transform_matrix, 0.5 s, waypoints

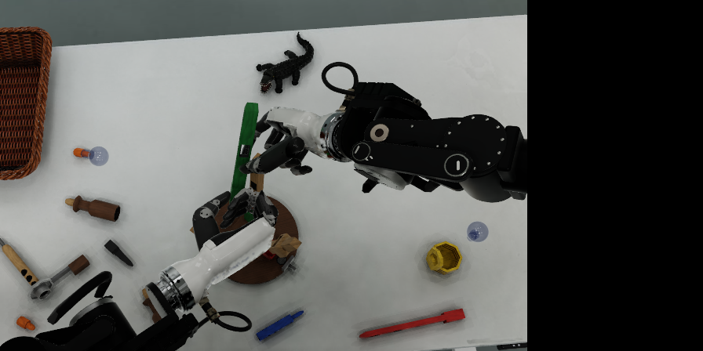R 406 13 223, -10 96 -26, 89 -4 -46, 6, tips -65 122 165, -73 155 183, -68 118 134, -87 121 123, -107 124 112. L 378 21 179, 88 -3 -47, -7 -99 -7, 14, tips 29 117 189, 31 170 199, 38 127 148, 59 132 142, 80 136 135. Camera 102 10 931, 37 -3 -93, -9 -100 0
right matrix: 0.446 0.890 -0.096 0.406 0.279 -0.037 0.960 0.013 0.850 -0.455 -0.265 0.223; gripper: 0.006; thumb: -0.065 0.122 0.165; index: -0.073 0.155 0.183; middle: -0.068 0.118 0.134; ring: -0.087 0.121 0.123; little: -0.107 0.124 0.112
left matrix: 0.461 -0.071 0.885 0.378 -0.099 -0.995 -0.029 0.021 0.882 -0.074 -0.465 0.179; gripper: 0.014; thumb: 0.029 0.117 0.189; index: 0.031 0.170 0.199; middle: 0.038 0.127 0.148; ring: 0.059 0.132 0.142; little: 0.080 0.136 0.135

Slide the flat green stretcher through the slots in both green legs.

right matrix: 0.452 0.886 -0.106 0.405 0.281 -0.028 0.959 0.014 0.846 -0.464 -0.261 0.222; gripper: 0.000
left matrix: 0.461 -0.070 0.885 0.378 -0.100 -0.995 -0.027 0.021 0.882 -0.076 -0.466 0.179; gripper: 0.024; thumb: 0.029 0.116 0.189; index: 0.031 0.172 0.199
